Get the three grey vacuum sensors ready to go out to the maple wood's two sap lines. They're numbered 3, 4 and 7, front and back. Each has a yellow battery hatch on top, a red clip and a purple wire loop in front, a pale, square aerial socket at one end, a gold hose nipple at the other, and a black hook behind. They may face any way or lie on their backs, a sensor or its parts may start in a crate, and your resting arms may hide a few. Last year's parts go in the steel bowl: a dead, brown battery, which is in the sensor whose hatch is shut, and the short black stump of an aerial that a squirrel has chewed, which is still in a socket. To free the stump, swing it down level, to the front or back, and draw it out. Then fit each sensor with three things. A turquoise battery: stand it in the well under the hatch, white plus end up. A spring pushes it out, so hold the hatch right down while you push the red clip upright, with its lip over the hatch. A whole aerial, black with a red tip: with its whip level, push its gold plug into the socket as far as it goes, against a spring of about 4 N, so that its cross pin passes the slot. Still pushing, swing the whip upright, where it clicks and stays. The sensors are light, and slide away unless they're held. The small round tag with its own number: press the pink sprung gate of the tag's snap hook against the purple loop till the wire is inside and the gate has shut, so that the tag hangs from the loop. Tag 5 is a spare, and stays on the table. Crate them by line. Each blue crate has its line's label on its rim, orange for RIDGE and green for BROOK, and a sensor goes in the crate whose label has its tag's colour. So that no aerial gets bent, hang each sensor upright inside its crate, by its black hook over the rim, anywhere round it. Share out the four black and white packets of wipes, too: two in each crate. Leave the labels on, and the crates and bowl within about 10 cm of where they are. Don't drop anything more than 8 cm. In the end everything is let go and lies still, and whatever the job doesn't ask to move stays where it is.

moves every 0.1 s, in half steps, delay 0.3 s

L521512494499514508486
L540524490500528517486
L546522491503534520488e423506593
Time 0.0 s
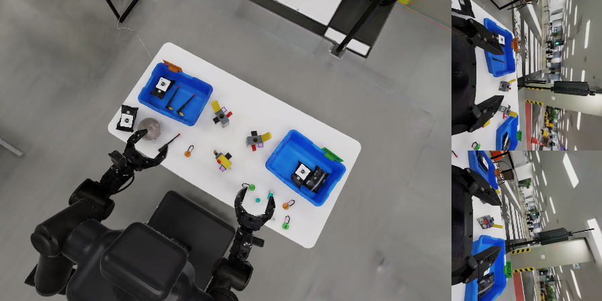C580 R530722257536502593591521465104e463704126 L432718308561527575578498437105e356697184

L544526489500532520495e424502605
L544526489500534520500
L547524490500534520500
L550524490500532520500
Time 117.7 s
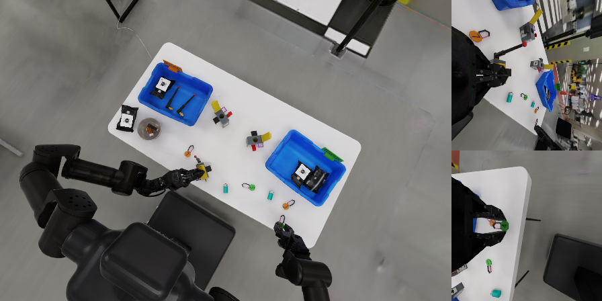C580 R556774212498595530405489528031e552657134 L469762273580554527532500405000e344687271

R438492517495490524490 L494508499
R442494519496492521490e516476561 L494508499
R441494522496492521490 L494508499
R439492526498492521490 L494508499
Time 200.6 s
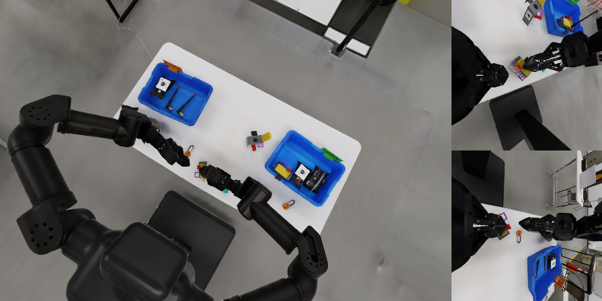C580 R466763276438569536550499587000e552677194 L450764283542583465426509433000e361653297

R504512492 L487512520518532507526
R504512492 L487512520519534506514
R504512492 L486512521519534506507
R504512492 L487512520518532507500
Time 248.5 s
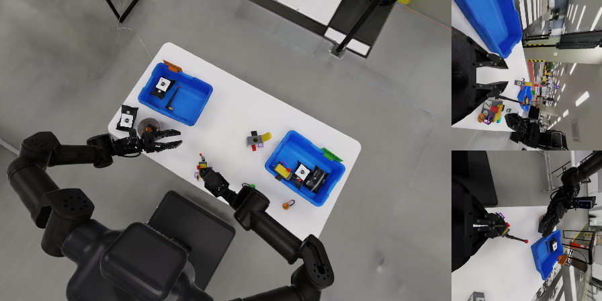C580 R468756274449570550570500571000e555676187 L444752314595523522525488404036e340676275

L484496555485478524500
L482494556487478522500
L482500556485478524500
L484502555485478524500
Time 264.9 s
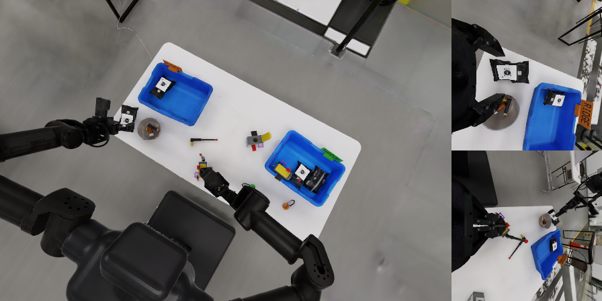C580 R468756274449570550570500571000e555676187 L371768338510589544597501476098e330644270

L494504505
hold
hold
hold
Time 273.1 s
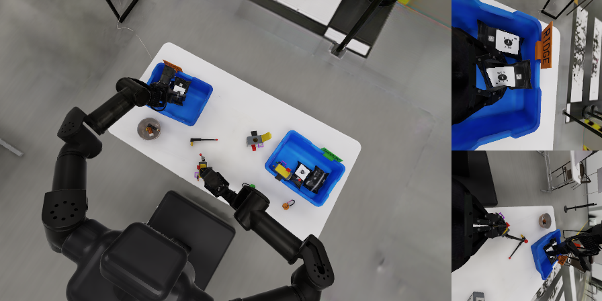C580 R468756274449570550570500571000e555676187 L435776376521589541590500456061e376684293

L500516497
L500518497
L499516496
L500510497500500500514
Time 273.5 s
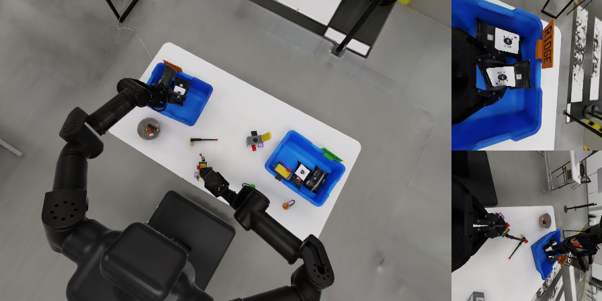C580 R468756274449570550570500571000e555676187 L435778376521589541590500456061e377685293

L500506497500500500514
L500504497498500501512
L500504497498500501505
hold
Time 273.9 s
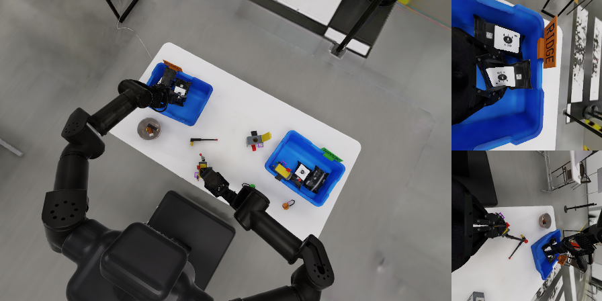C580 R468756274449570550570500571000e555676187 L435780376521589541590500456065e378685293

hold
hold
hold
hold
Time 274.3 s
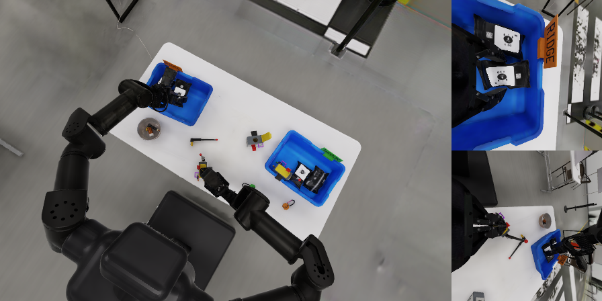C580 R468756274449570550570500571000e555676187 L435780376520589541590500456073e378685293

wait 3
R525500494 L497470492
R549500486 L493442488
R539502488 L496450498
R526500491 L502454489502500499517
R532498489 L501442474500500500517
R543502488 L502428476502500499513
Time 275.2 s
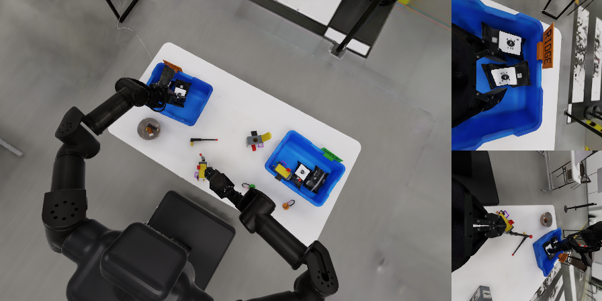C580 R474756273449570550571500571000e556674183 L434774374520589541590500456073e374683293

R551502484 L511444464502500499505
R560502483 L520462447
R565502484 L522476446502516503500
R562502483 L518482457504532509500
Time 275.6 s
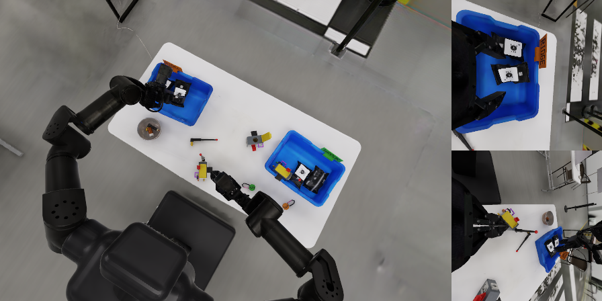C580 R481756270449570550570501571000e558671177 L434763369519589541590500456090e367681292

R564502482 L515486464505538514500e500494503
R564502482 L516484465504538512500e504496505
R537502490 L521484464503536510500
R512502499 L519484466504536512500
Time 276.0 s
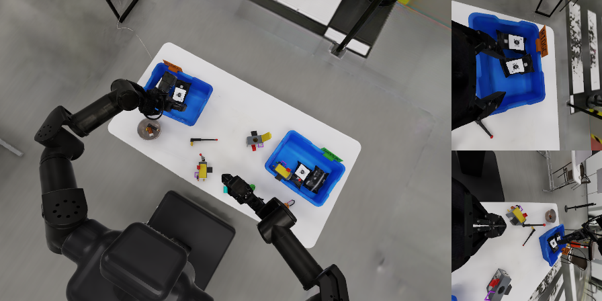C580 R494756267449570550570501571000e560668170 L437759359521590539582505443090e363679291

L518486464505538514500
L515488464505538514500
L517490462504536512500
L517490462504536512500
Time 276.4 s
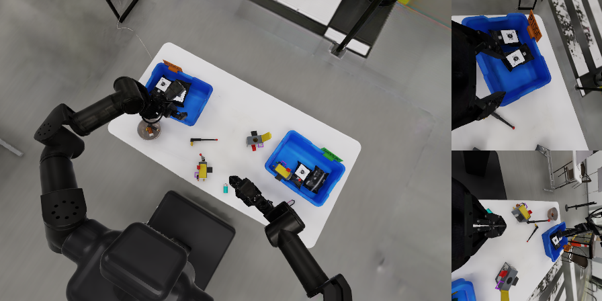C580 R500756265449570550571500571000e560666166 L441757351523591534562513423090e364678292

L517490462505538514500
L515490464505538514500
L517492462504538512500
L517492462505538514500
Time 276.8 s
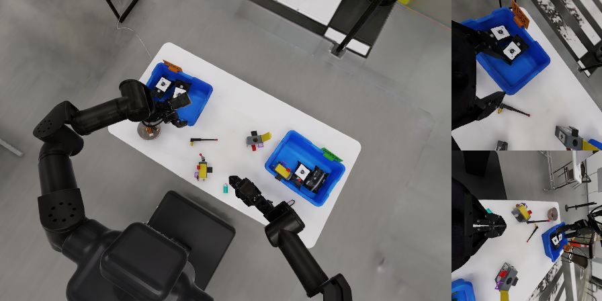C580 R500756265449570550570500571000e560666166 L444756342523593530538520410090e365675294

L517494462505538514500
L518494461504538512500e512464516
L518494461504538512500e515462516
L515494464505538514500
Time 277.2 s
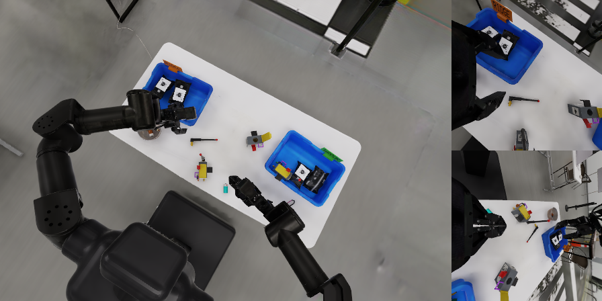C580 R500756265449570550570500571000e560666166 L447755334521594526509525404090e367671296

L518494461504540512500
L519496458504540512500
L518496461505538514500
L519498458504538512500
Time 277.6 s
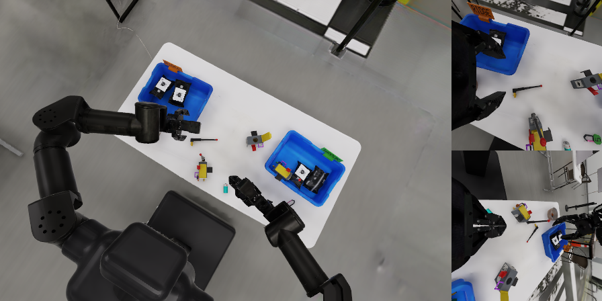C580 R500756265449570550570500571000e560666166 L451754326519596523480526406090e370664299

L518496461504538512500
L516498461502538513500
L518498461504540512500
L516498461504538512500
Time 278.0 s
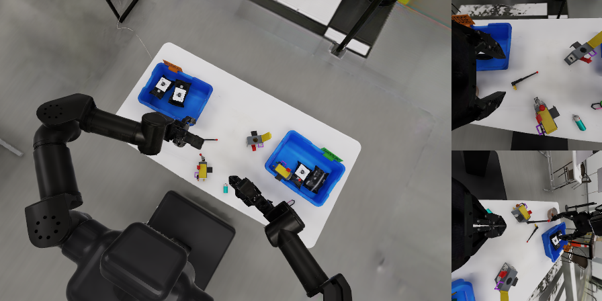C580 R500756265449570550570500571000e560666166 L454754317515597520453525416090e375659301

L516500458502538513500
L516500461505538514500
L516500461505538514500
L516500458502538513500
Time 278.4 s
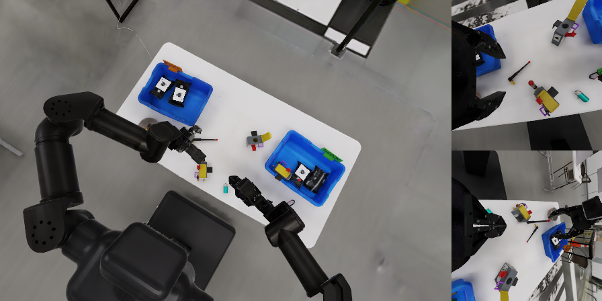C580 R500756265449570550570500571000e560666166 L458754309511598518429521433090e383653303

L517500462502538513500
L515502464502538513500
L515502464504538512500
L515502464504538512500
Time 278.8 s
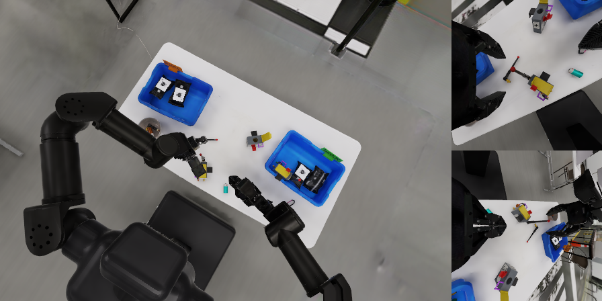C580 R500756265449570550570500571000e560666166 L461755300507598518412514456090e392647304

L514504459502538513500
L514504462502538513500e548488491
L518506461504526509500e544502492
L518508461504514505500
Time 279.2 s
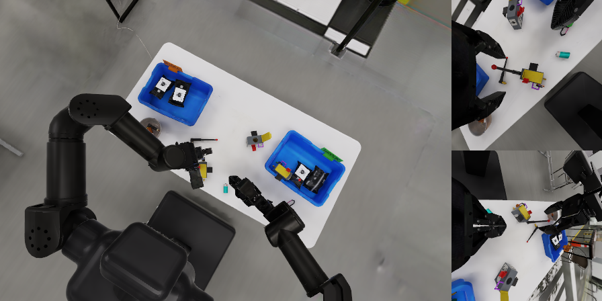C580 R500756265449570550570500571000e560666166 L464756292503598519402506482090e403642303

L516508461500510503500
L512510469
L510510477
L509510478
